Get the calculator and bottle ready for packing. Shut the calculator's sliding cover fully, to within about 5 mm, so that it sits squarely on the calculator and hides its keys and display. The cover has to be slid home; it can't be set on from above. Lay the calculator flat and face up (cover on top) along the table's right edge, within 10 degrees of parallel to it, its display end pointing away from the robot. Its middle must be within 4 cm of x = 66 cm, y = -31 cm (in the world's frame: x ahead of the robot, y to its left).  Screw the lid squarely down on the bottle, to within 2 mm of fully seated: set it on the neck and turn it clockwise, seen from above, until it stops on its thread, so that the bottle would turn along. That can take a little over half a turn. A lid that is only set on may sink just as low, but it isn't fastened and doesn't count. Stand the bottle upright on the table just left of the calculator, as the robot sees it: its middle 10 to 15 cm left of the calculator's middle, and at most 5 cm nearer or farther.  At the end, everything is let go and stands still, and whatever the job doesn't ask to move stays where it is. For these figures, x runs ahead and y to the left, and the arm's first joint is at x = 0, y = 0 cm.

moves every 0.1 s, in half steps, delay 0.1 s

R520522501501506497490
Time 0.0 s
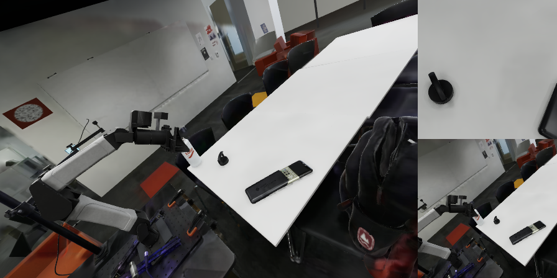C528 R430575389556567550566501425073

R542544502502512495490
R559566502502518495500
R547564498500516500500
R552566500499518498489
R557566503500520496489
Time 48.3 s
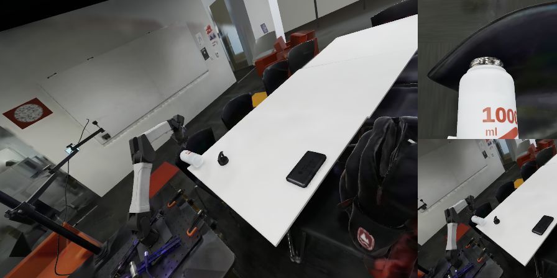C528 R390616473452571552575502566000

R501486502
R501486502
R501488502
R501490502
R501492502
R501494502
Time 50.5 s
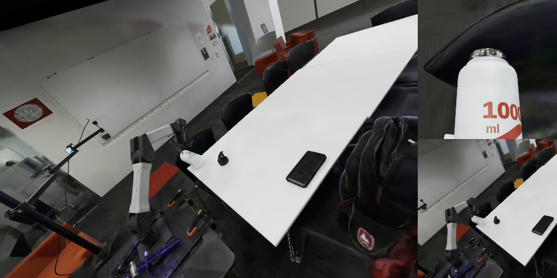C528 R389623473452571552574501567071

R502562504
R503566501
R502568499
R501568497
R503566497
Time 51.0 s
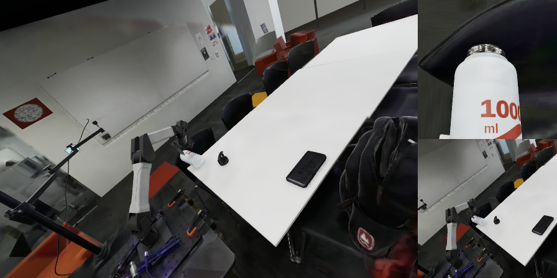C528 R390627473453570553574499567071

R505566496
R504570494494500502500
R503572492493500503500
R504574490493500503500
R504574490493500503500
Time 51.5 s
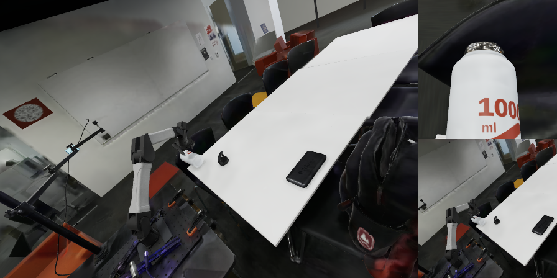C528 R390629473453570554574498567071

R504576490493500503500
R503574490493500503500
R503574490493500503500
R502574488493498503500
R502576488493498503500
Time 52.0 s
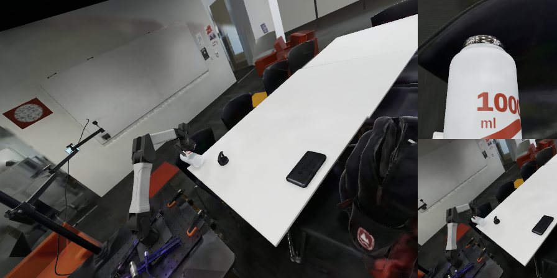C528 R391632473453570554574498567071

R502570488493498503500
R502566488493500503500
R500562489493500503500
R500560489493500503500
R500558489493500503500
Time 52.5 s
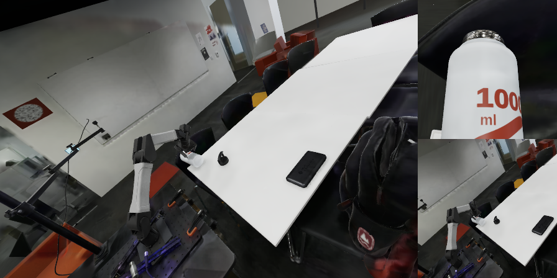C528 R391634473453569554574498567071

R500558489493500503500
R499552487492500501500
R498536490494500500500
R505526496
R505522496
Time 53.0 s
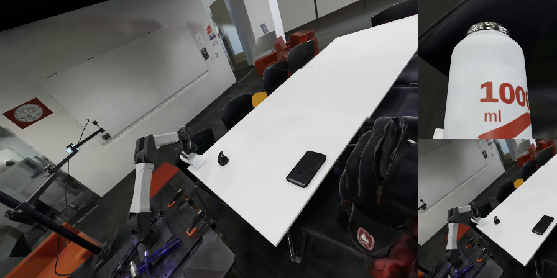C528 R390638472451569553574501568072

R505522496
R505522496
R505520496
R505520496
R511520489
R517520482
R521520476
R526520470494502496500
R532520463491502493500
R536520457490504491500
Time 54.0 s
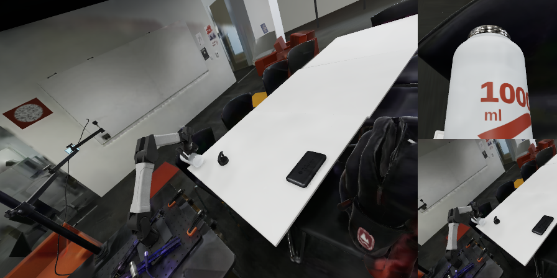C528 R390638472447565555572500569074

R536520457487506490500
R539520454485508489500
R543520452483510490500
R544520450481510490500
R545520447481510490500
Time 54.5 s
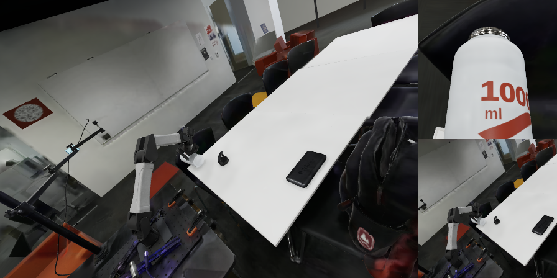C528 R391638471446563556570498571074

R546520444479512491500
R546520442478512489500
R541518447479512491500
R536518451477512492500
R531520455477512492500
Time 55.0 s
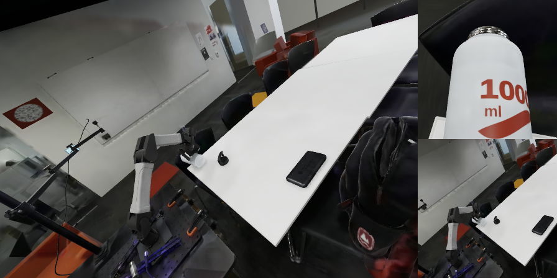C528 R394638469446563556570497571074

R528518458477510492500
R528518458477512492500
R528518458477512492500
R528518458477512492500
R528518458477512492500
R530518457477512492500
R534518447477512492500
R541518438477512492500
R547520429477512492500
R551518423477512492500
R549518424475512493500
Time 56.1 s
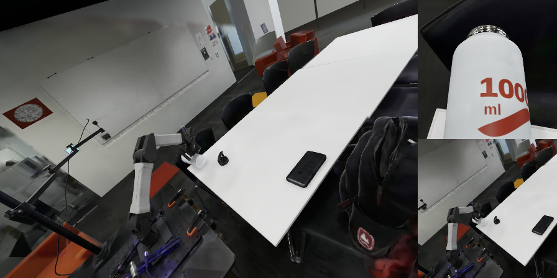C528 R396638466447563557570496571074

R544518424476510495500
R541518425476510495500
R540518423476510495500
R539518421476510495500
R537518422476510495500
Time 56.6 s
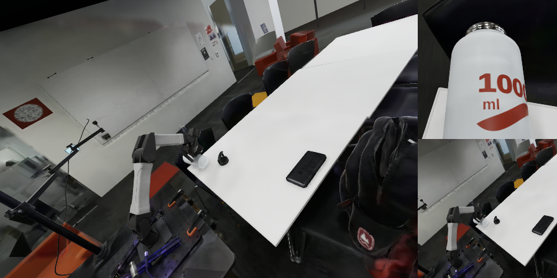C528 R402638461448563557571495570075

R536518420474508495500
R535518421474508495500
R534516419475508497500
R533516417475510497500
R532516420473510498500
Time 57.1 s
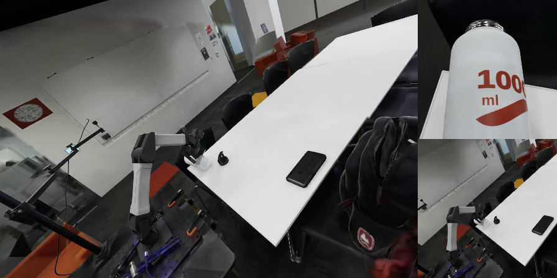C528 R406638456448563558571494570075

R527516424473510498500
R523516430473508498500
R517516435475508497500
R517516437475510497500
R517516435473510498500
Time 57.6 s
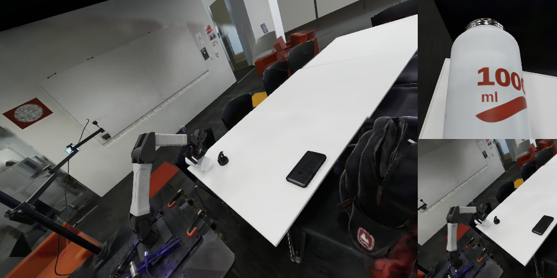C528 R409638451448563558571493570075

R518516434473510498500
R520516433473510498500
R517516437473510498500
R515516442473510498500
R512514445473510498500
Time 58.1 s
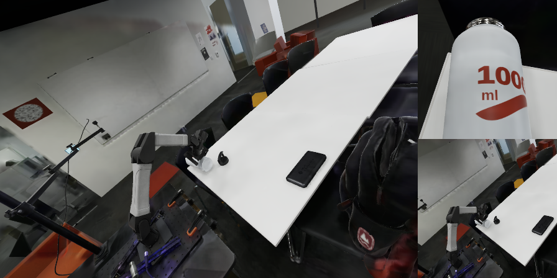C528 R411638449448563558571493570075

R508516447473510498500
R509514449473510498500
R511516448473510498500
R511514448473510498500
R511514448473510498500
R510514455476510499500
R507512460480508498500
R508510467482508499500
R505510470483506501500
R503508475487506499500
R503508481489504500500
R501506487491502499500
R501504491494502500500
R500502496496502500500
R500502500498500501500
R500498500
R500494500
R500490500
R500486500
R500482500
R502478499
R500476500
R500472500
R500472500
R500472500
R500472500
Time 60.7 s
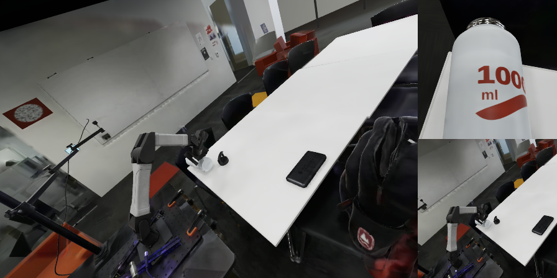C528 R411638449448563558570493571074

R500472500
R500472500
R500474500
R501476502
R502478504
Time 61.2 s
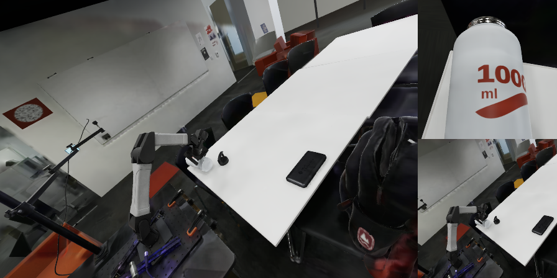C528 R411638448448564557570495571074

R502480506
R502480506
R503482507
R503482507
R503488507
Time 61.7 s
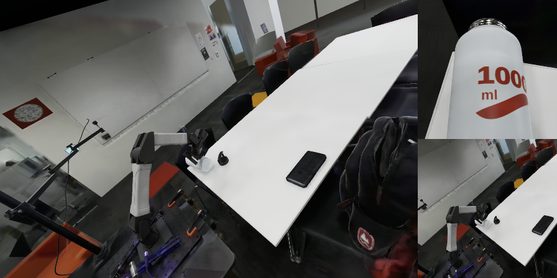C528 R411636447448564556571495571074

R503494507
R502498506
R502500506
R502500506
R502500504
hold
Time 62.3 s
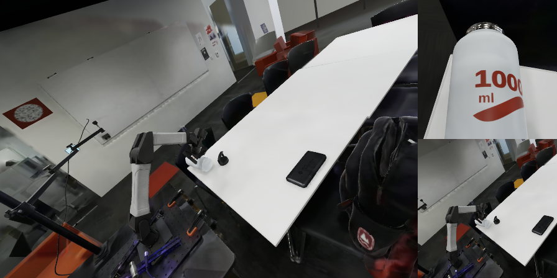C528 R411635448449564557571494570074

hold
hold
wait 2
R497486499
R497472499
R497450499
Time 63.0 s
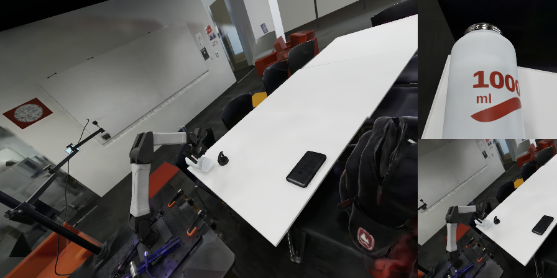C528 R412635449449564558571493570074

R498432496
R487420499498502494500
R476420499495506489500
R457440505491512478500
R439462514489514468500
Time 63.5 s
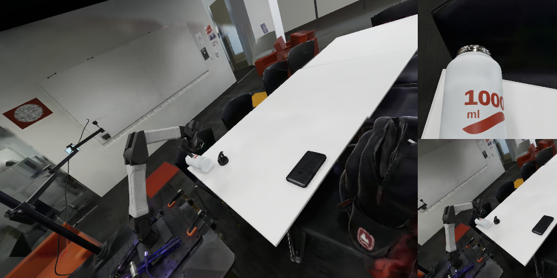C528 R412620450453564560572487569074

R429488516487518462500
R435504520487522458500
R452512520488528455500
R464508519489532453500
R469508519493532451500
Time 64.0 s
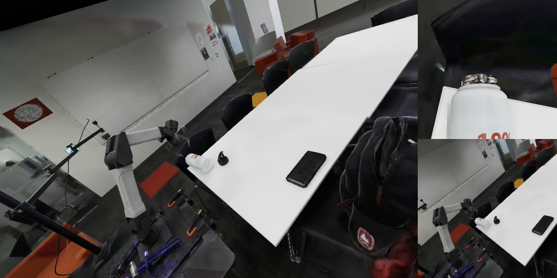C528 R395614456473576559570473566074

R467508520493532451500
R466518518492532449500
R466524516492532449500
R469536519493530451500
R474550521491530452500
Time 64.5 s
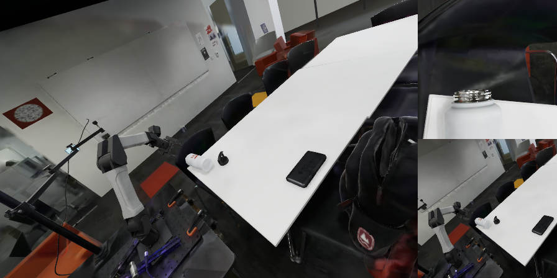C528 R382612462503580560566454559074

R481564516490528454500
R484568513489528457500
R484566509490526459500
R484560509491522463500
R492550497492518471500
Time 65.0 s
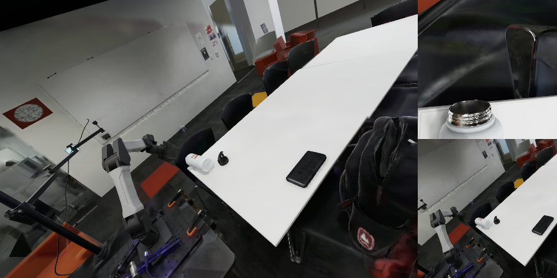C528 R374619468529577557560439552074

R494548492489516474500
R496548491489514474500
R496548495488514477500
R494550490487510479500
R492550486486508482500
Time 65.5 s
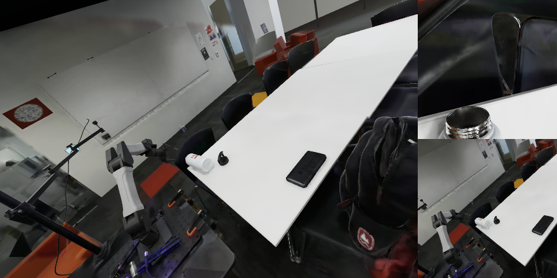C528 R370622471543572555555431547074

R496548484486508482500
R497546486487508484500
R495546487487506484500
R494548485485506485500
R495546483486504486500
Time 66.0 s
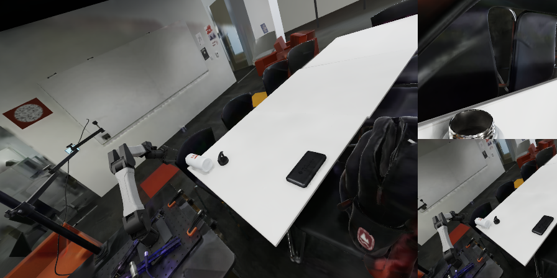C528 R368625472549569553552428546074

R499544481487504488500
R504540479487504490500
R505538481487502490500
R504540483486502493500
R504540483486502493500
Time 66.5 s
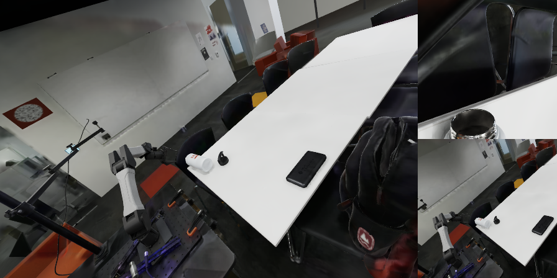C528 R367625472552568552551427545074

R502536484487500495500
R501524487491500495500
R500506494
hold
hold
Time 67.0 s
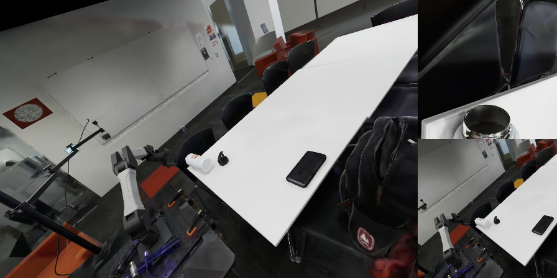C528 R367630470554569548548428549074

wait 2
R507512508
R516522517
R521532526
R523536534
R526530541
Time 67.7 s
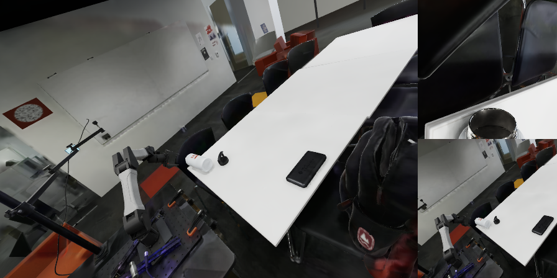C528 R368632471555569547548428550074

R527522545
R524516544506498504500
R521516541506496504500
R517518536504496505500
R514520533504496505500
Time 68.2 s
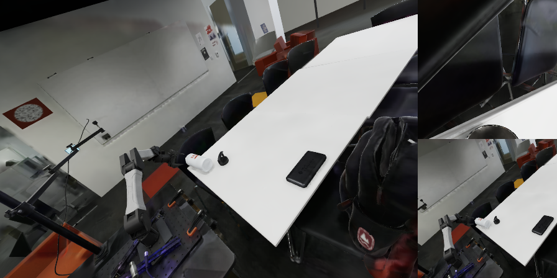C528 R373639476556569546548427549074

R514520533504496505500
R515518531504494505500
R511512526504494505500
R511510526504496505500
R511510526504496505500
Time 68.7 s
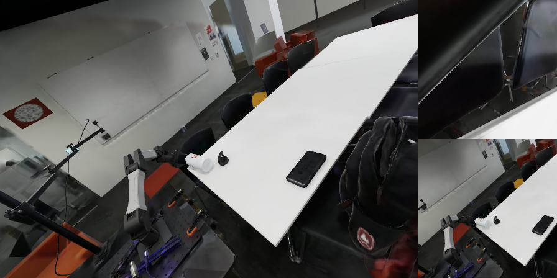C528 R376643478556569546548427550074

R511512526504496505500
R512514523502496504500
R512514525502496504500
R513512527502496506500
R510510520502496504500
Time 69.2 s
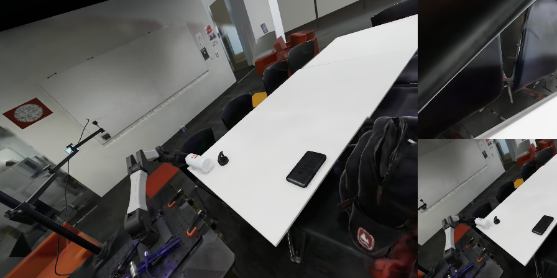C528 R377645480556569547547427550074

R509510518504498505500
R509510518504498505500
R509508518507500506500
R509508518507500506500
R511510515507500506500
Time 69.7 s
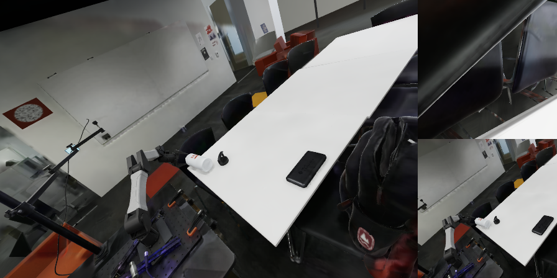C528 R377645481555569547546428552074

R511508515506500504500
R511508515506502504500
R511508515506502504500
R512508513506502504500
R515508509508502503500
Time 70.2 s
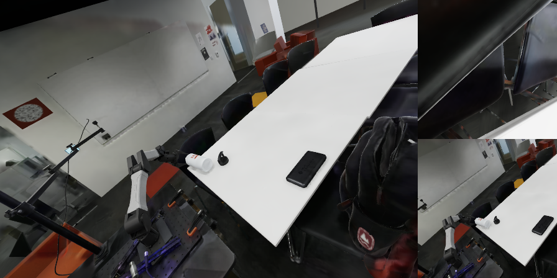C528 R377645481555570546546429553074

R518508506509502505500
R519508505508502503500
R523500504508502503500
R520494501506502504500
R516490498506502504500
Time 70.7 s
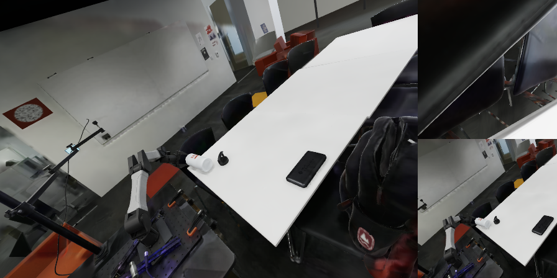C528 R379648481555569548546428552074

R515486494504502505500
R510484494502502506500
R503482497500500506500
R501480497500500506500
R501480497500500506500
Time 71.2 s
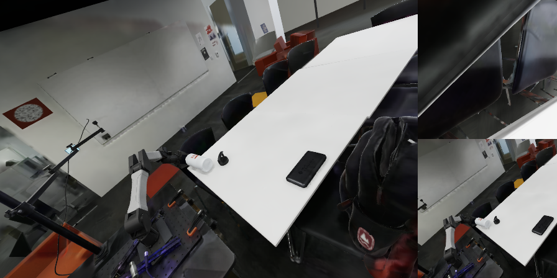C528 R381649481556568548546427550074

R501480497500500506500
R501480497500500506500
R501480497
R501482497
R501482497
R502486499
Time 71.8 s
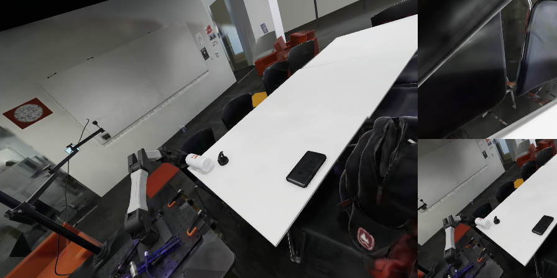C528 R381648480553570548549428550074

R500490504
R499492507
R499494507
R499494507
R499494507
R499494507
R499494507
R500494506
R500494506
R500496504
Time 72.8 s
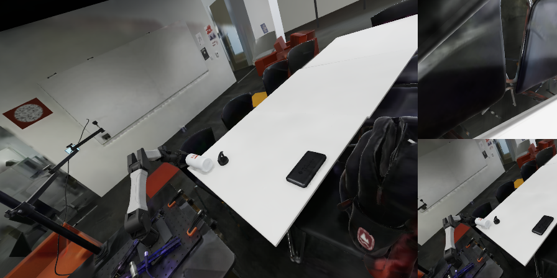C528 R381647480554570547548429550074

R500498504
hold
hold
hold
hold
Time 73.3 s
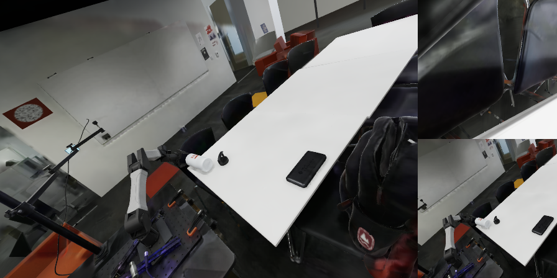C528 R381646480554569548549428549074

hold
R499502498500500500460
R499502498500500500460
R499502498500500500460
R502502499499500498460
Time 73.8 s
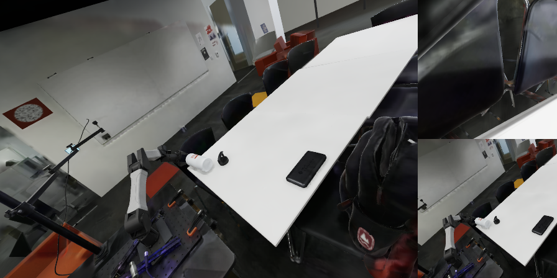C528 R381646480554569548549428549058

R502502499499500498460
R502502499499500498460
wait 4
R500478506511500506490
R499454513522500512490
R499440509527500517490
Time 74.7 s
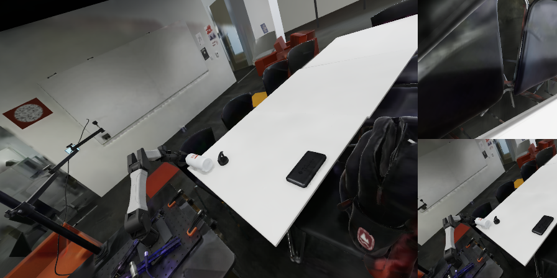C528 R381646480554569549548428549058

R498428512528500521490
R501422513531502524490
R503422512533502523490
R501424508532500521490
R501424508531500522490
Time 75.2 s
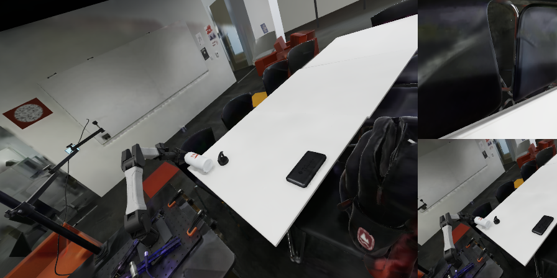C528 R382639478548568556555427542058

R501426508531500522490
R501426508531500522490
R500426506531500522490
R500426504531500522490
R502426504532500521490
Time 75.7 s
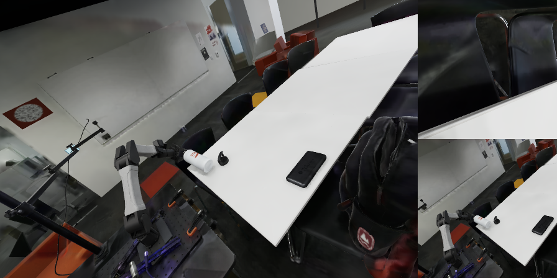C528 R384632476542566563562429534058

R502426504532500521490
R502424504533500523490
R502426504533500523490
R503426501533498523490
R501426502533498523490
